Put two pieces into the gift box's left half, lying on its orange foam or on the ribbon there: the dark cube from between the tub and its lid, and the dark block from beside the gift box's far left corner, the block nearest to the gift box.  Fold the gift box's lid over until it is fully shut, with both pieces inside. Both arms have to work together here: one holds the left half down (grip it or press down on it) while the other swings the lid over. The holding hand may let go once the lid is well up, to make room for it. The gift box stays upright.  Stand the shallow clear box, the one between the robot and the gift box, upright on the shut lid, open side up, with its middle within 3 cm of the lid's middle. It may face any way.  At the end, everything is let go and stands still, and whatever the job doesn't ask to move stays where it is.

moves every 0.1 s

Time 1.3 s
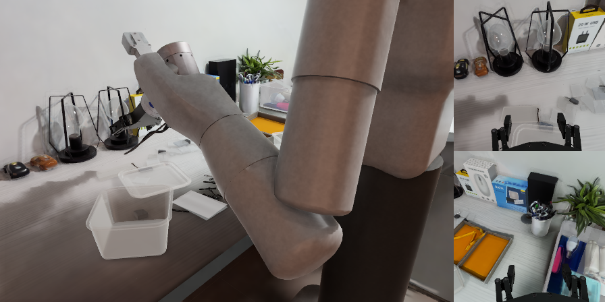C523 R573524533422556529532495595071e655532458 L444562424445558561575502566070e518553323

L503502493493504498469
L505504485486507495469
L502500482484508495479
L500501479482509497495e427442465
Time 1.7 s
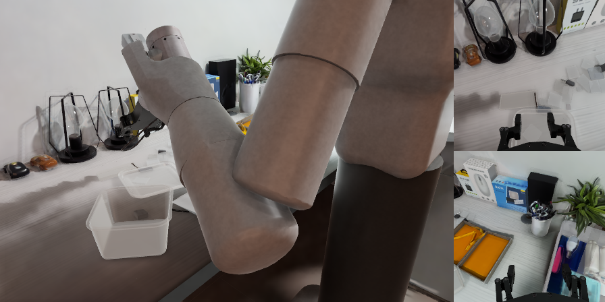C523 R573524533422556529532495595071e655532458 L448564420457571555582505558040e504544317

L500504477480510497500e432435472
L498504475480509497500e442434483
L497502478481508497500
L498501480482508497500
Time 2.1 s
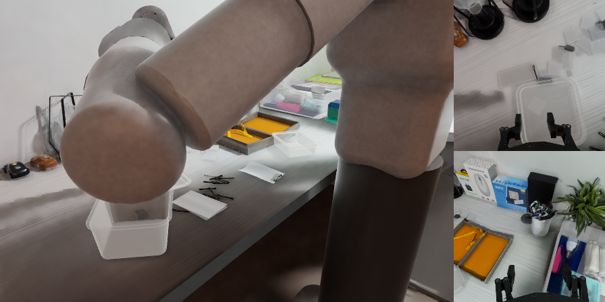C523 R573524533422556529532495595071e655532458 L451567412471587539590511543039e482520310

L499500481483509497500e466438504
L497500480483509497500
L497499480483508497500
L498499479483508496500
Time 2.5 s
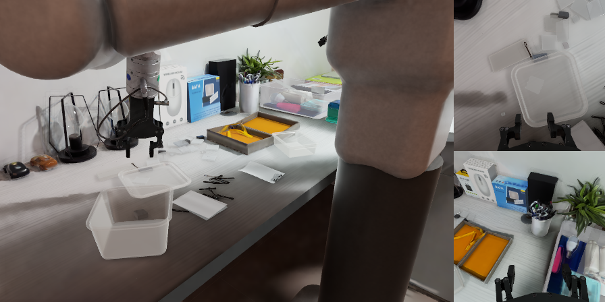C523 R573524533422556529532495595071e655532458 L453569406480595524594512531039e472501313

L498500477481509496500e482429527
L497499473479510495500e486421536
L496499471477510495500e490420544
L492497467476510497500e495425549
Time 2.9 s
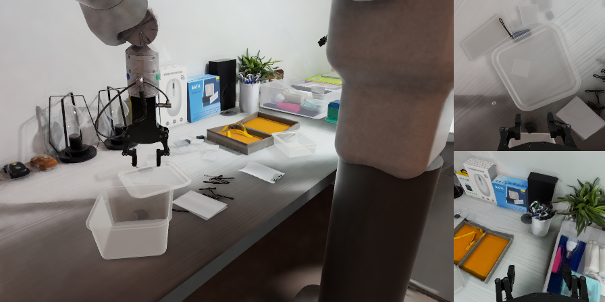C523 R573524533422556529532495595071e655532458 L458572399494600502599506514039e466479325

L489496469477509498500e500439547
L489495479484507500500
L497500487489505499500
L499501493494503499500
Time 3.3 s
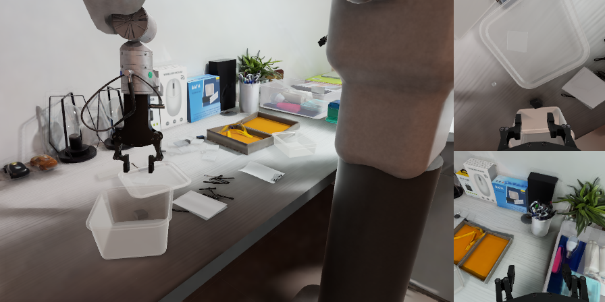C523 R573524533422556529532495595071e655532458 L456572391496598482600505503039e466463339

L499500495495503499500
L501501493494503498500
L500501493493503499500
L500501493493503499500
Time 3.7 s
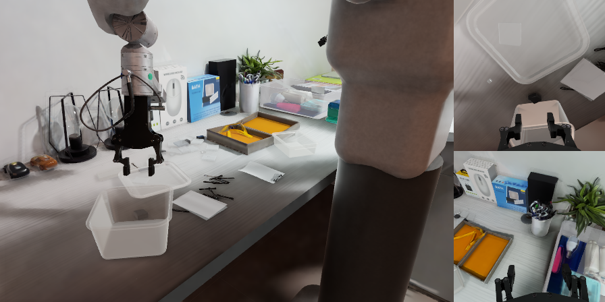C523 R573524533422556529532495595071e655532458 L457572388498596474600502499039e467461345

L500501493493504498500
L500500495496502499500
L499500498
hold
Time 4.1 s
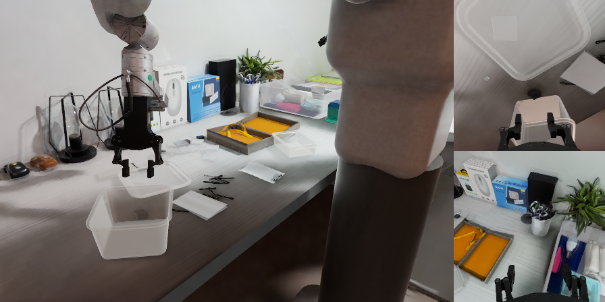C523 R573524533422556529532495595071e655532458 L457572387499595469600500496039e467460349

hold
hold
L502507500498500500500
L503514501497499500500
L504519499497499500500
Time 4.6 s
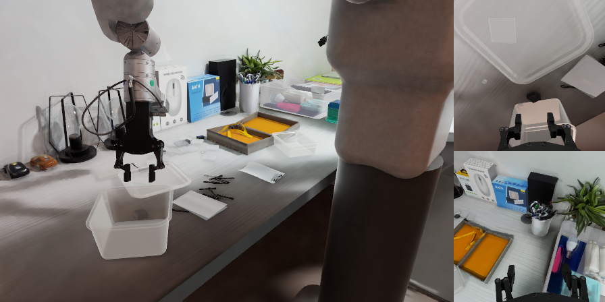C523 R573524533422556529532495595071e655532458 L458575387499595467600500497039e467461351

L503518498498499500500
L503517496
L501514496
L501511496
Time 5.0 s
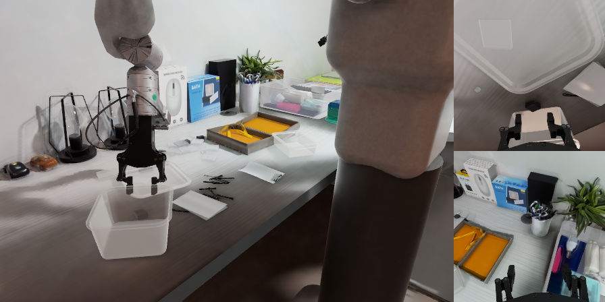C523 R573524533422556529532495595071e655532458 L458581386499594466600501498039e466465353

L500507497e496510495
L500506497e496511494
L501507498
L500508498
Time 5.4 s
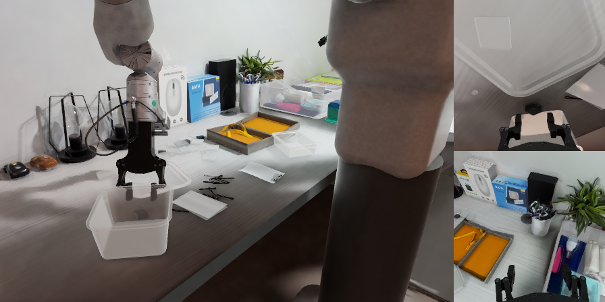C523 R573524533422556529532495595071e655532458 L458584385499594466600501498039e465468352

L500508498
L500507497
L500504498
L500502499e498506497
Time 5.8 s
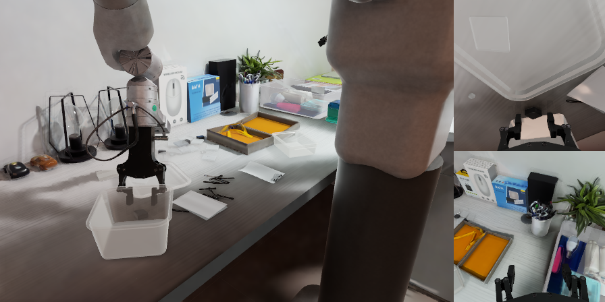C523 R573524533422556529532495595071e655532458 L458586384499594466600500498039e464469352

Le498505497
hold
hold
hold
L499504498499504500500
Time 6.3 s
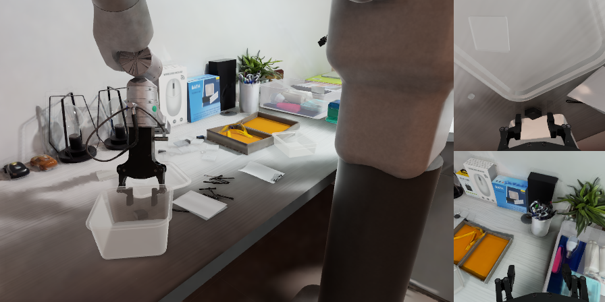C523 R573524533422556529532495595071e655532458 L458586384499594466600500497039e464470351

L499506496499506500500
L502505496500505500500
L502505496
L501506496e498509494
